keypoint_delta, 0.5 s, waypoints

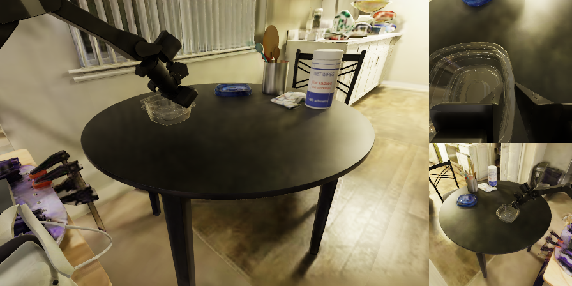R -121 216 733, 31 75 58, 76 17 -63, 13. Camera 295, -1 46 89, 100 3 0

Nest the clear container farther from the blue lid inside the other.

R500508500510503492490498508
